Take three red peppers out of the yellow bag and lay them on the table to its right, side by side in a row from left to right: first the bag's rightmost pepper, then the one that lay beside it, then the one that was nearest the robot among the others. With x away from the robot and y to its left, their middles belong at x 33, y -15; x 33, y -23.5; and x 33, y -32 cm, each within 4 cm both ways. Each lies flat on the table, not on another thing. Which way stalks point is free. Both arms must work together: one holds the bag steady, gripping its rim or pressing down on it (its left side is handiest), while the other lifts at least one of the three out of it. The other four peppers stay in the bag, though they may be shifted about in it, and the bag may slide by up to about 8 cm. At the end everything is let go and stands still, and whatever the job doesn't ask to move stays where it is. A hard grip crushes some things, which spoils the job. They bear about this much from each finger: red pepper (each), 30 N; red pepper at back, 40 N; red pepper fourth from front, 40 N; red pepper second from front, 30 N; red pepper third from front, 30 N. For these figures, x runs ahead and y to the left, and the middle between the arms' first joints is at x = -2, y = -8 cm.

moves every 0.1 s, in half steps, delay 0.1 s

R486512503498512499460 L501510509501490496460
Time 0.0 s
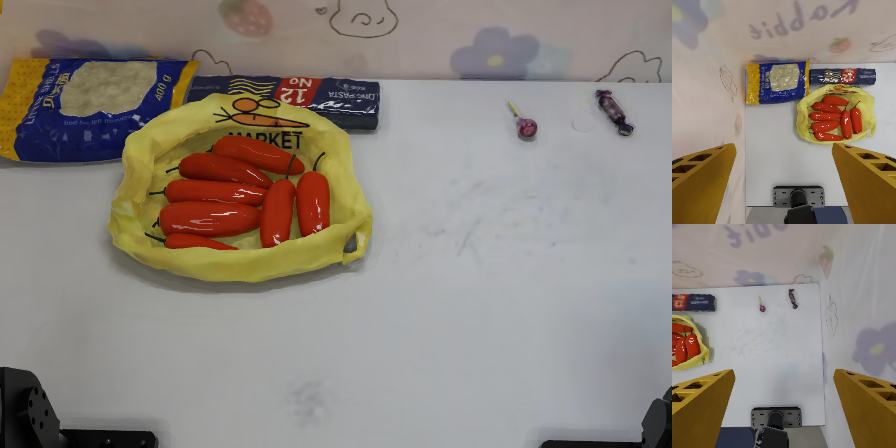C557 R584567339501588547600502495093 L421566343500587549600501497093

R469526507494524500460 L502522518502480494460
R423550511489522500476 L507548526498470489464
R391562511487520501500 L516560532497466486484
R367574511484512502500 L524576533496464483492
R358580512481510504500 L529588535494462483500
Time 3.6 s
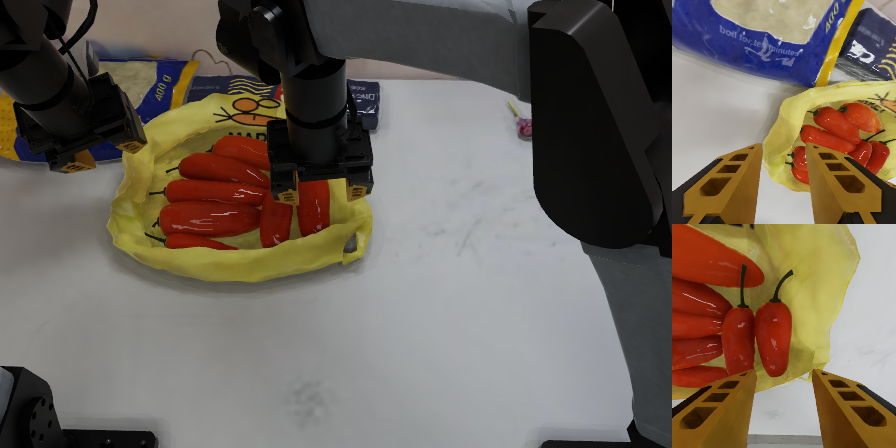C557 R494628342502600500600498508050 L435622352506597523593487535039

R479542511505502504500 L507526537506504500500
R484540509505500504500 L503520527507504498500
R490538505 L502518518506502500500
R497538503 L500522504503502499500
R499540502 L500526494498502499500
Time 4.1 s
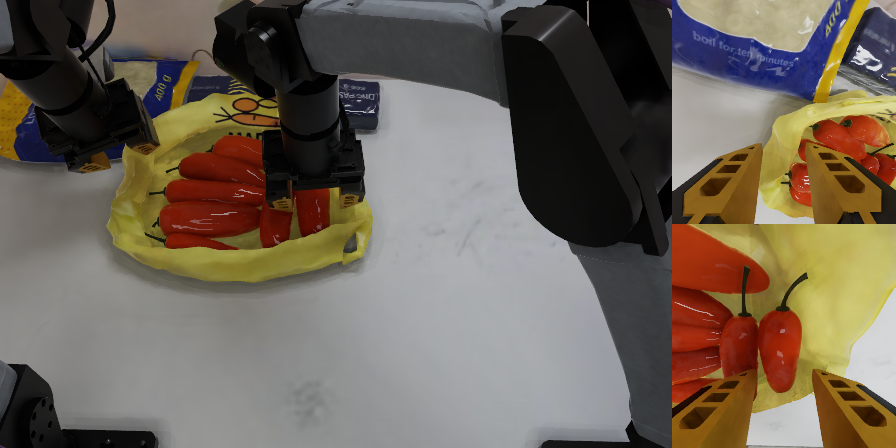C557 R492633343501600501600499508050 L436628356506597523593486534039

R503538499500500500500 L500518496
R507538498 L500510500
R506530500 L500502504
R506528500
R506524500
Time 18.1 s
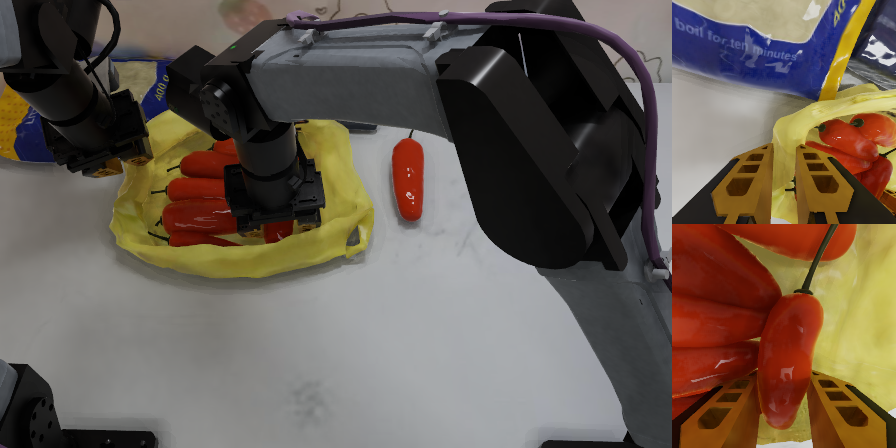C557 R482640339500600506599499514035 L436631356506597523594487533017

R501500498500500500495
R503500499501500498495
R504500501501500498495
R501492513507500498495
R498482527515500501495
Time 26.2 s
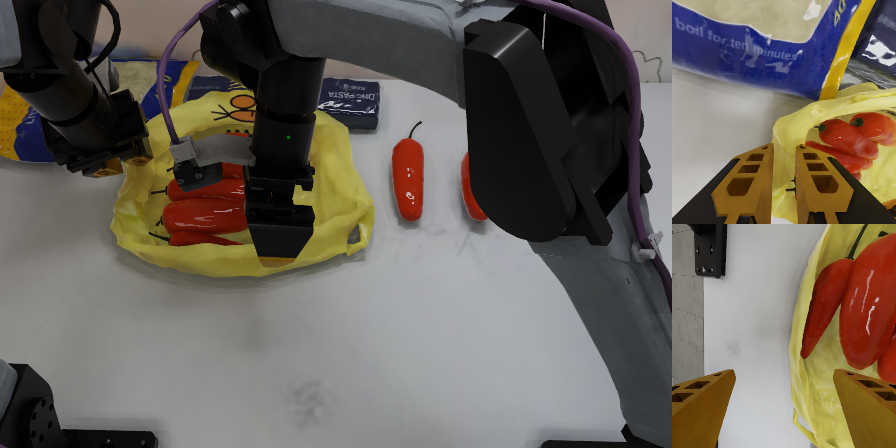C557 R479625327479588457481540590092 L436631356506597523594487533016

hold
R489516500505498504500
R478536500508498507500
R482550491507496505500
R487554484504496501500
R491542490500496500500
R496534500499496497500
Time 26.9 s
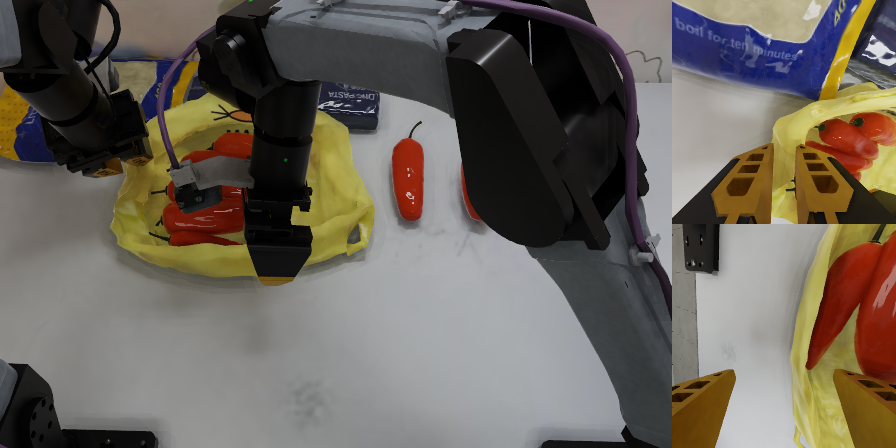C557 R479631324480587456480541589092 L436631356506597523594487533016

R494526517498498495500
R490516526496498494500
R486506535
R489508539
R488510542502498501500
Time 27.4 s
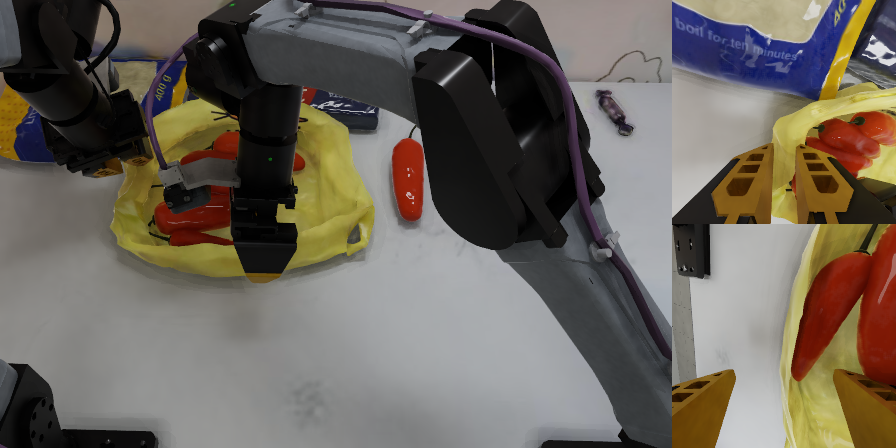C557 R475633326482587454480543588092 L436631356506597523594487533016

R484512547505498504500
R490508541506498507500
R494504532506498507500
R500484523509502505500
R495464524514506508500
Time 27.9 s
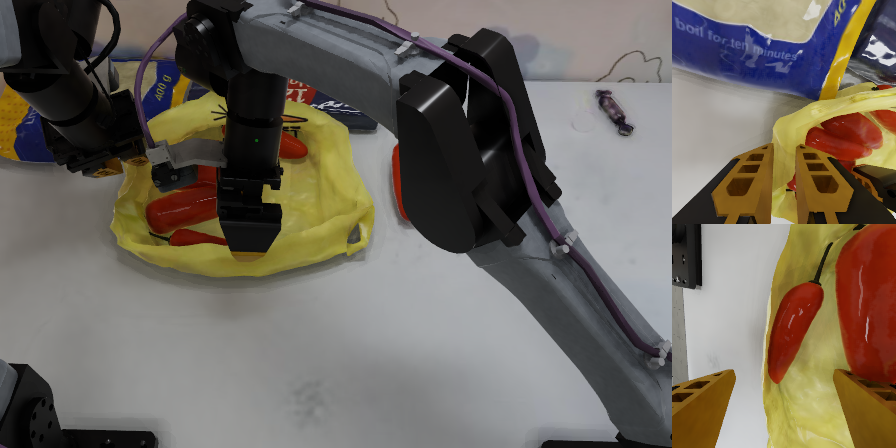C557 R471633332480587456480540589092 L436631356506597523594487533016

R474460524532514510500
R449452526554524516500
R437450502569528520500
R418448479578526526500
R442462444561512519500
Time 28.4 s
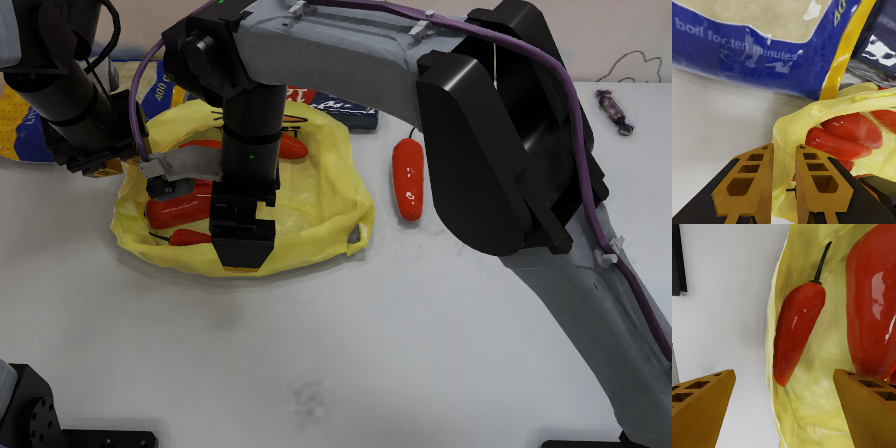C557 R470632328479593470488528595092 L436631356506597523594487533016

R472480427543500510500
R488486465529500509500
R490482505522504509500
R488476519515506510500
R490474520515504510500
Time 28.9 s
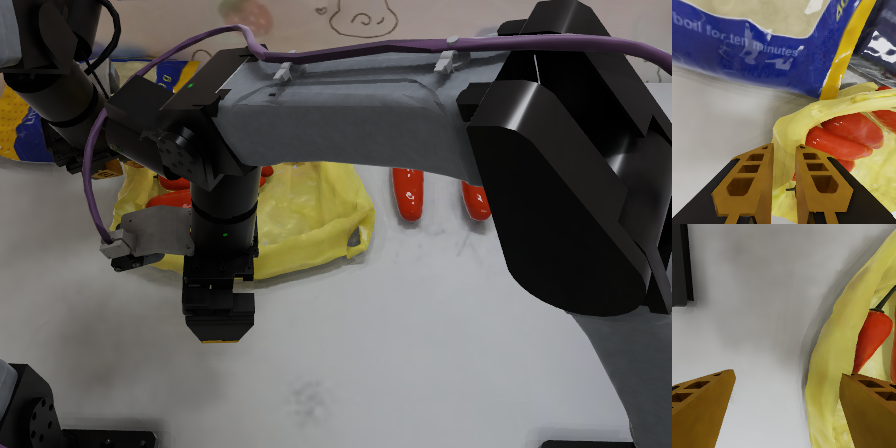C557 R467632314478597485487512598092 L436631355506597522594487533016

R488474519515502510500
R490474520515502510500
R489474517513502509500
R489478513510500508500
R490488509506500507500
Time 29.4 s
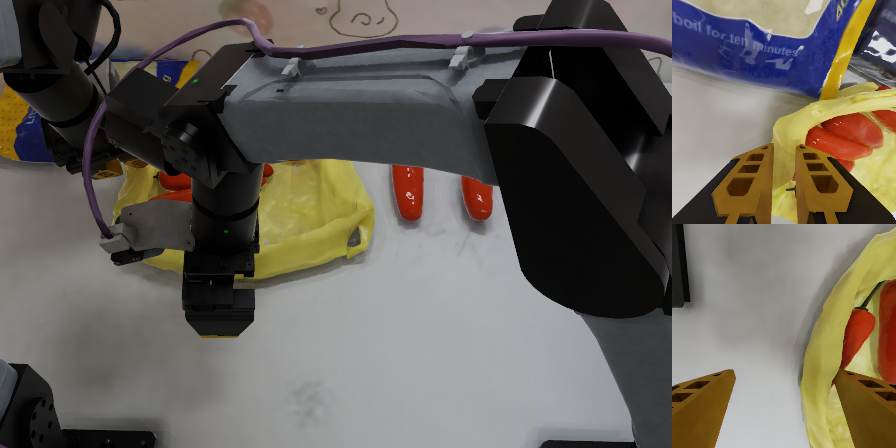C557 R467630316476597490488508599092 L436631355506597522594487533016

R497498503
hold
hold
hold
hold
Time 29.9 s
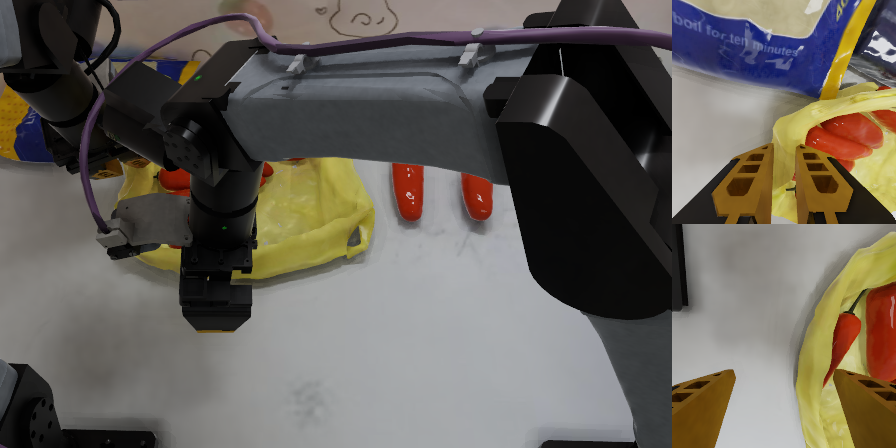C557 R466629317475596492488505599092 L436631355506597522594487533016

R494508500501500503500
R489516500502502505500
R491526496
R493528495
R498526495500500500500
R501524496499500497500
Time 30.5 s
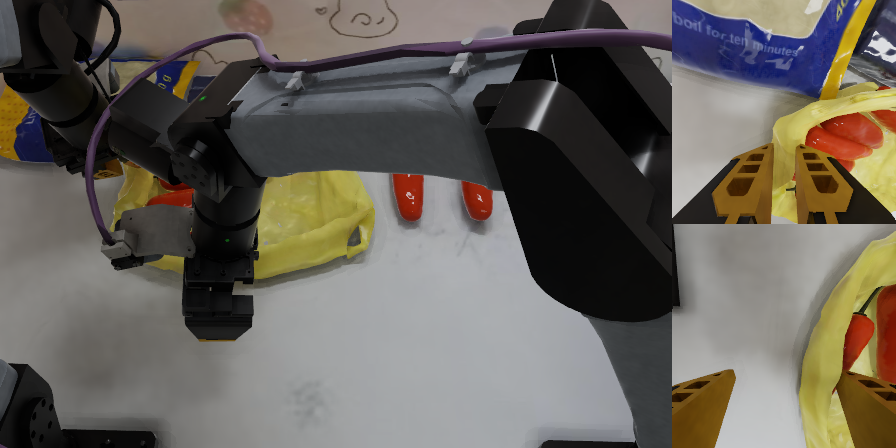C557 R466633316473596492488505599092 L436631355506597522594487533016

R503518497
R503518497
R503516497
R503516497
R503516497
R503516497
R503516497
R503514497
R503514497
R503514497
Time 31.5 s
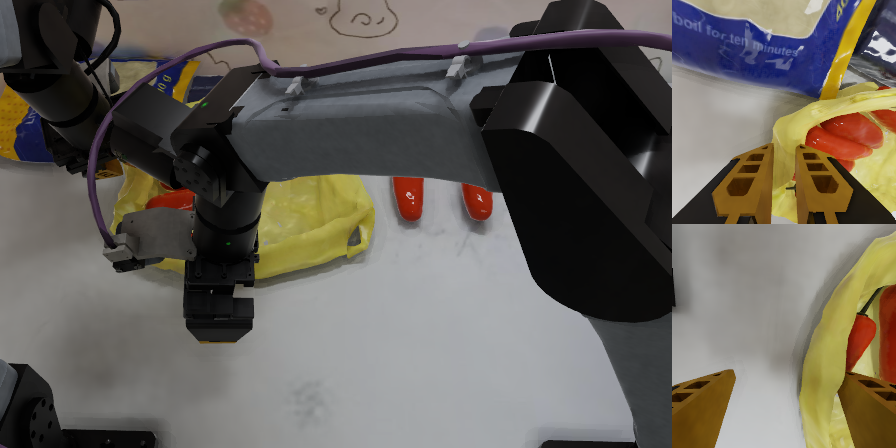C557 R465634316473596493488504599092 L436631355506597522594487533016

R503512497
R503512497
R503512497
R503512497
R503512497
R503510497
R503510497
R503510497
R503510497
R505510504
R506512511497498497500
R507512520
R507514526
R507514533
R508516540
R509516549
R511518556
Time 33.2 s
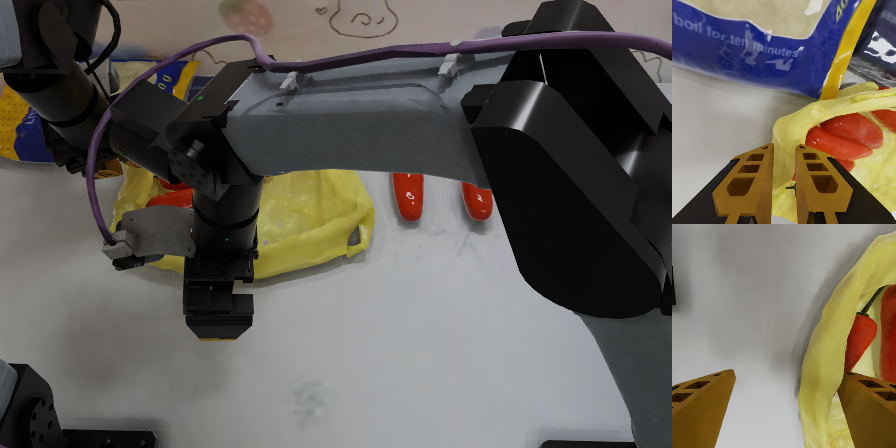C557 R465634317474596491487506599092 L436631355506597522594487533016

R511520560
R512522558
R516520543498498495500
R515506523496496494500
R512456509496488500500
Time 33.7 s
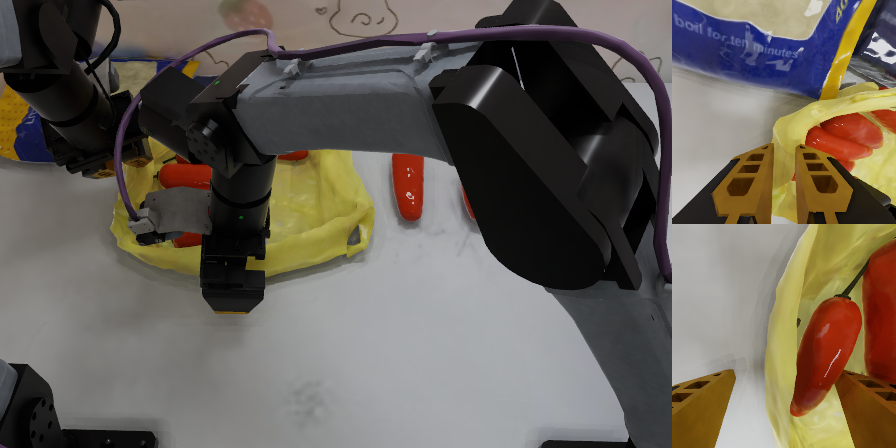C557 R468640326477597491490507599092 L436631355506597522594487533016

R514426503494484504500
R525416503484472513500
R533412509475464520500
R542420518468460526500
R546428524466460528500
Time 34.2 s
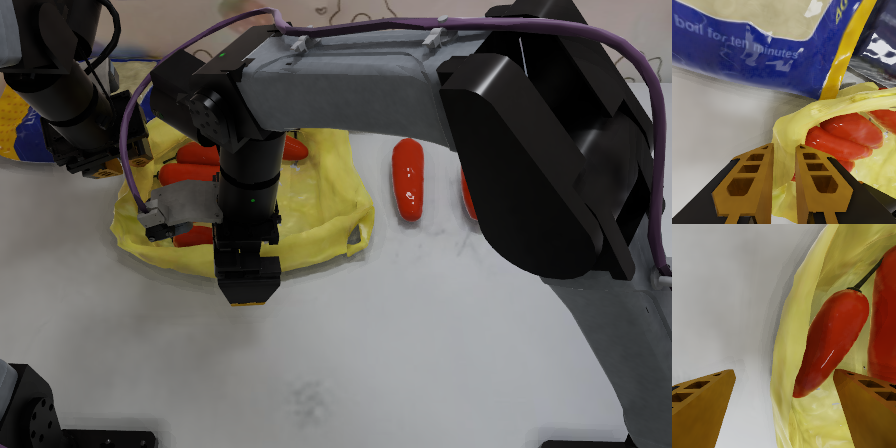C557 R471636326478595480478515596092 L436631355506597523594487533016

R537452538474470524500
R531472548480482518500
R518474531489488513500
R510464513491492512500
R503456497494492510500
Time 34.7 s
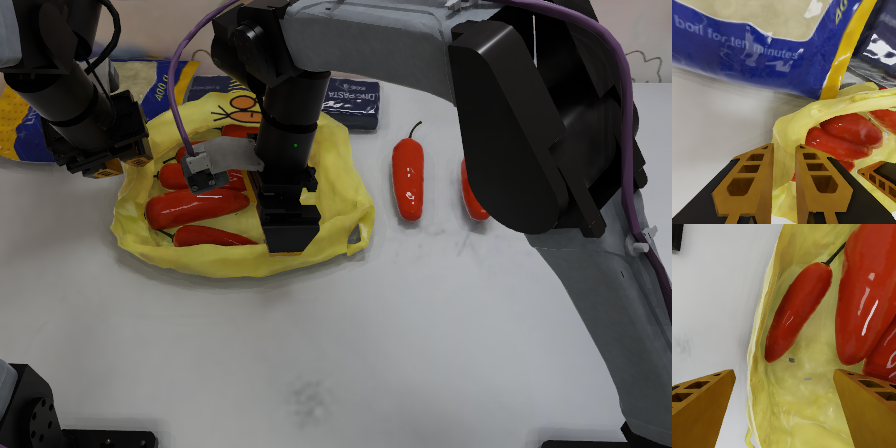C557 R477635336473590466467524591092 L436631355506597523594487533016

R499456497496494511500
R498458499496496509500
R500462500496496509500
R498466499497498507500
R503476499
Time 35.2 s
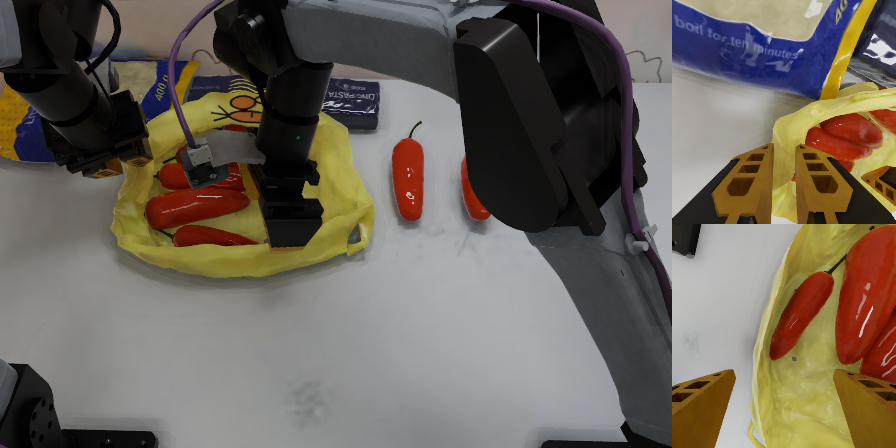C557 R477632335471589464464525590092 L436631355506597523594487533016

R504484501
R502486505
R502488507
R498488506
R497488503
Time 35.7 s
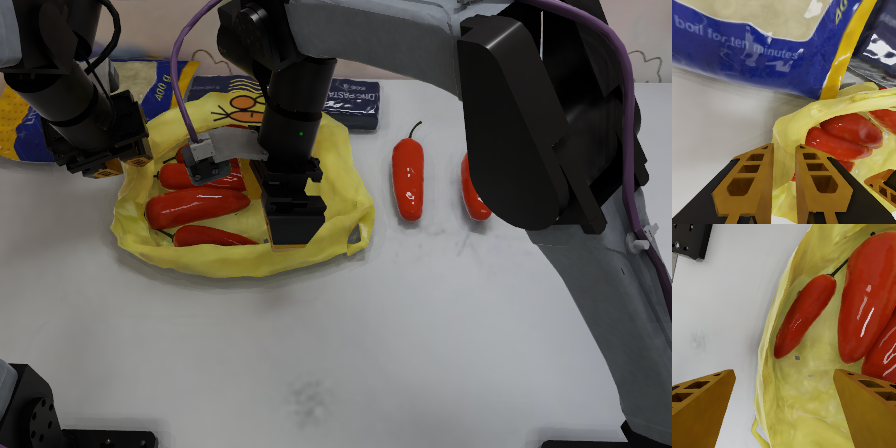C557 R478631335471588462463527589092 L436631355506597523594487533016

R497490503
R497490501
R497490501
R497490501
R497492501
R497494501
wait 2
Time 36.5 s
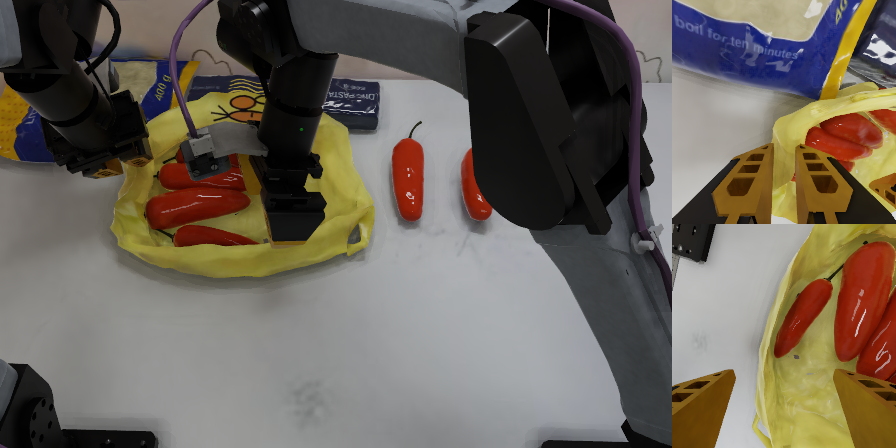C557 R478629335470588463463525590092 L436631355506597523594487533016

hold
R502498479495510490500
R501492458489520479500
R501488442487522473500
R501490425484520470500
R499496425485516473500
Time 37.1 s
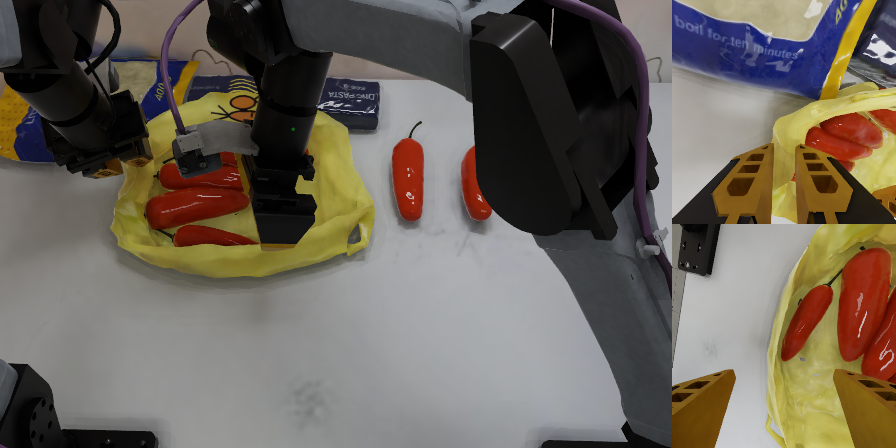C557 R476626332471588463471529591092 L436631355506597523594487533016

R499502431486514475500
R498518450492510482500
R494530459498504489500
R498542467498502493500
R493546474
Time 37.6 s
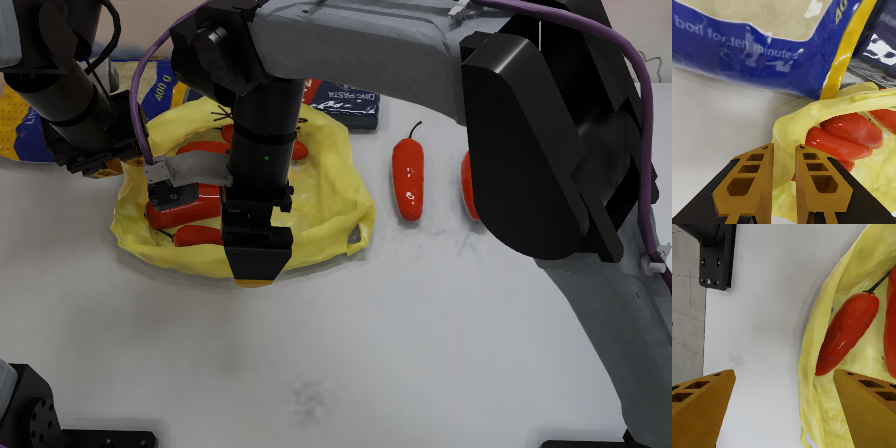C557 R474626321477588459478537590092 L436631355506597523594487533016

R491542479503500497500
R488536482
R488532482503498497500
R490534481
R495532490500498494500
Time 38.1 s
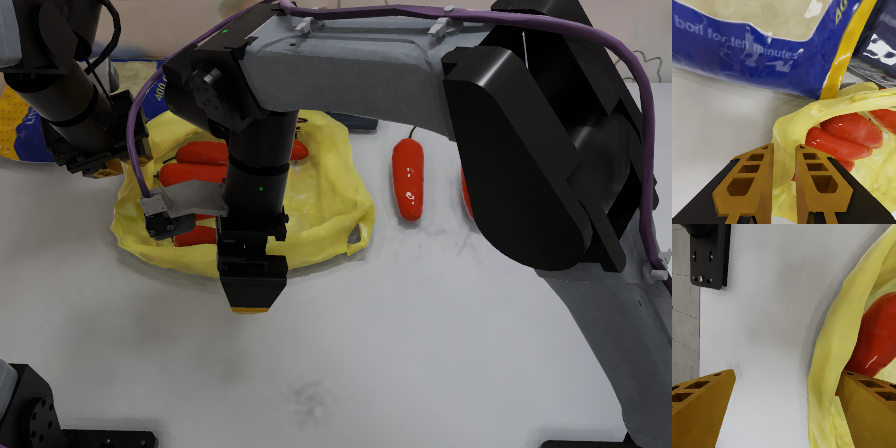C557 R472631316477588458479537590092 L436631355506597523594487533016

R501534496497496490500
R503530508497496490500
R504530517497498490500
R510540519494498487500
R514550518493496484500
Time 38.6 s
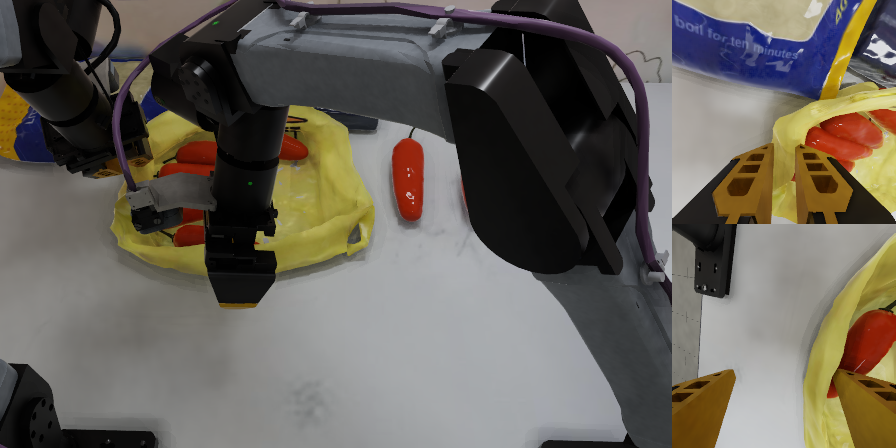C557 R469628317475588460477535591092 L436631355506597523594487533016

R519552522491496484500
R521548523492496482500
R532526517491496484500
R543506510491494484500
R543494517497490490500
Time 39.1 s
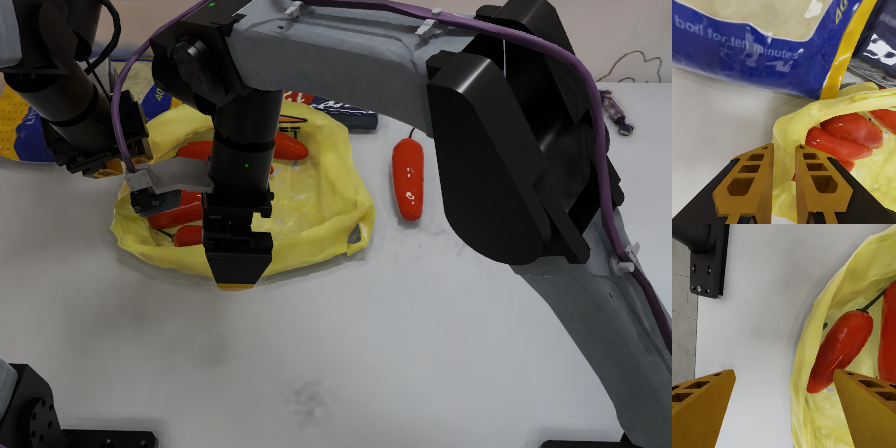C557 R469628322476588459477536590092 L436631355506597523594487533016

R534486528504486501500
R517502551512478513500
R504518568518472524500
R506528567516478519500
R510546557510486513500
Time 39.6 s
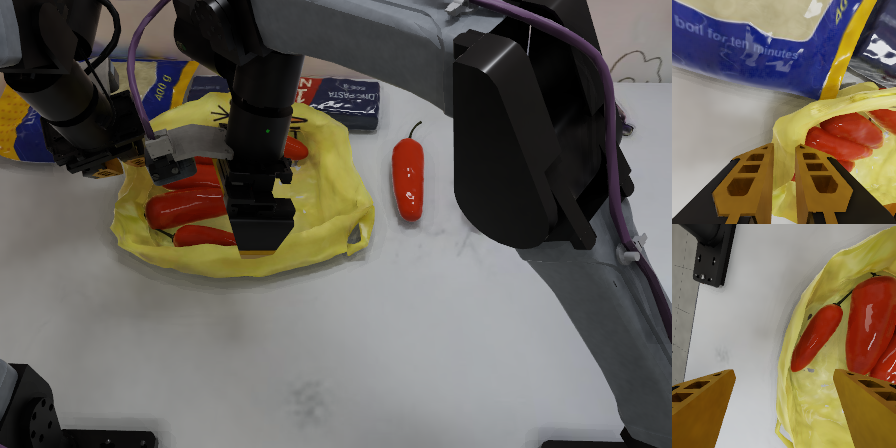C557 R472623330472588462467529590092 L436631355506597523594487533016

R507550537505492504500
R501548520502494501500
R499548508499494497500
R500548504497496497500
R500548504495496496500
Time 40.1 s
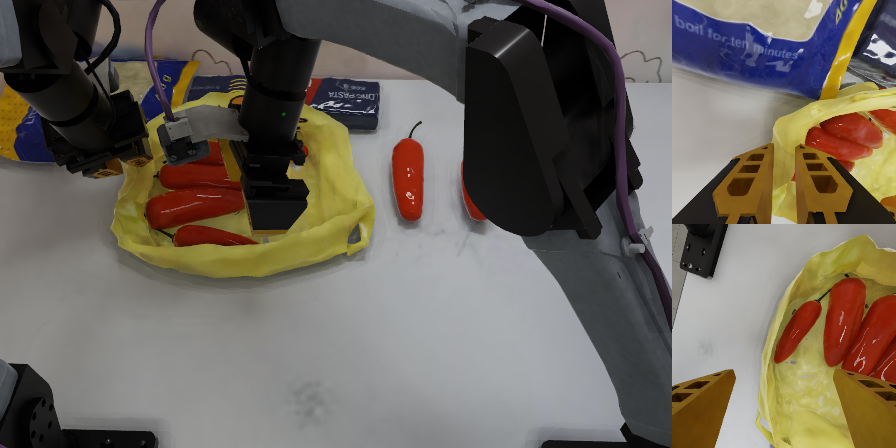C557 R473623335468588465463522590092 L436631355506597523594487533016

R500548504496496494500
R501546503496498494500
R501530503
R500508504
hold
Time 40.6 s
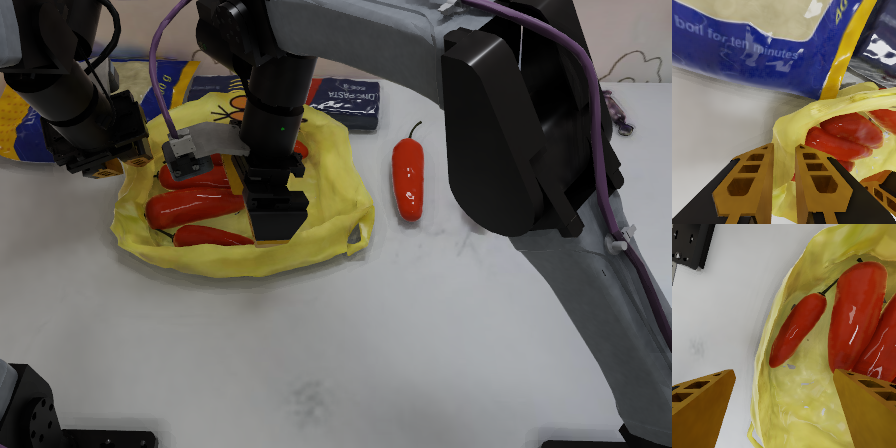C557 R473629335471588463462525589092 L436631355506597523594487533016

hold
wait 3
R494498487501514492500
R484496475503528486500
R480488452503534482500
R471468435506534483500
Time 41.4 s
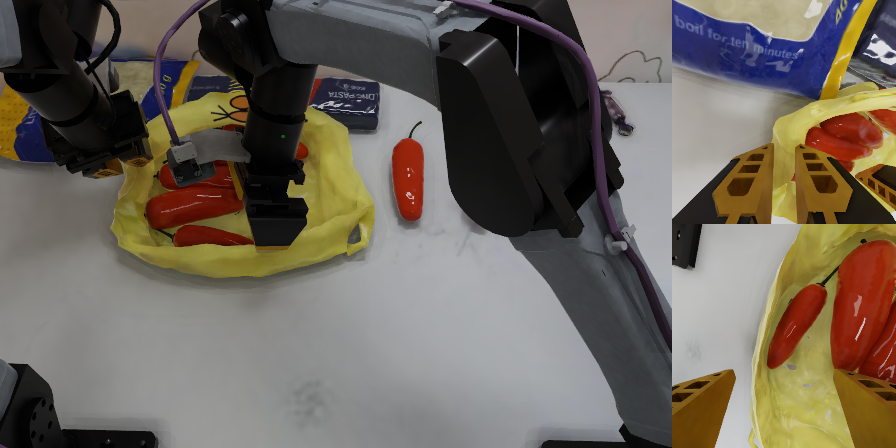C557 R474633334473589463469528591092 L436631355506597523594487533016

R459444428511526489500
R458436432513524494500
R465456446511516500500
R476478456507510503500
R485492473507504505500
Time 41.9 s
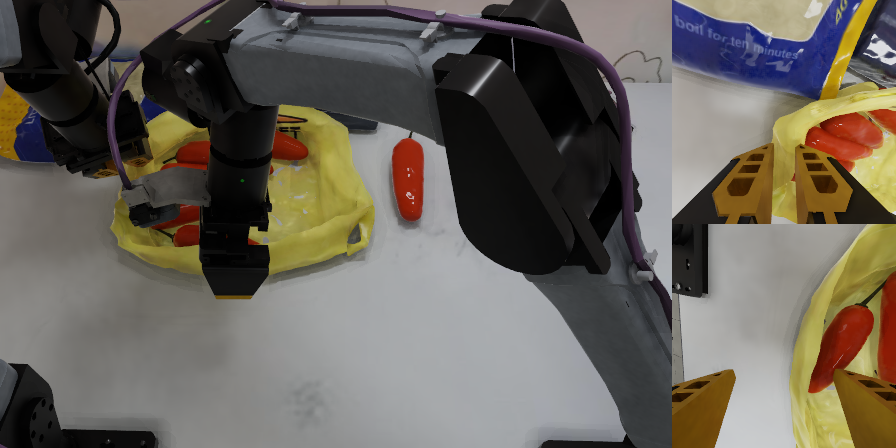C557 R469631321478592468482528594092 L436631355506597523594487533016

R488496480506502507500
R490494481508502507500
R493496478507502505500
R493502474
R496508473
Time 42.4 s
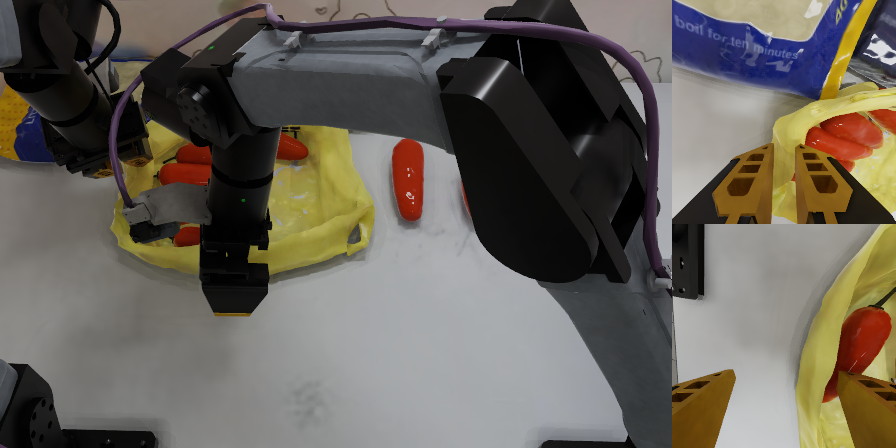C557 R468633319476592470482526595092 L436631355506597523594487533016

R501512470499500497500
R505518465496498494500
R505518465496498494500
R504518467496498494500
R504516467494498493500
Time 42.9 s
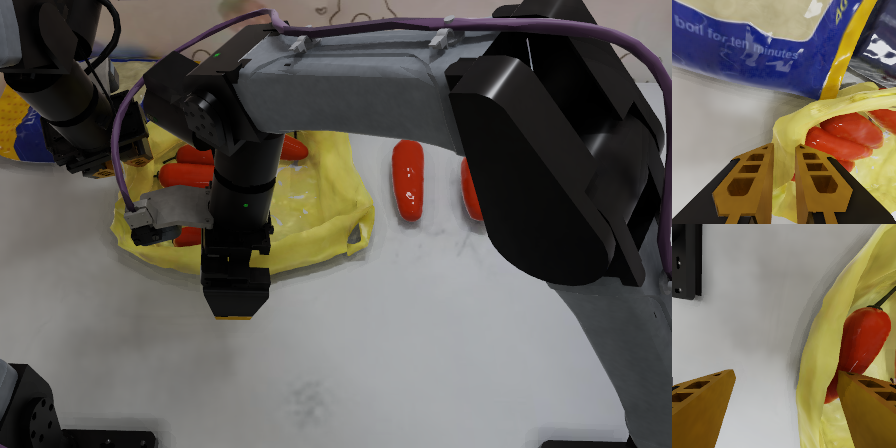C557 R468633318474592472482524595092 L436631355506597523594487533016

R504516467495498492500
R504516467495498492500
R504516467495498492500
R504516467495498492500
R504516467495498492500
R510508469492498488500
R515498472491496486500
R511490478492498488500
R502482488493500491500
R497484486497500497500
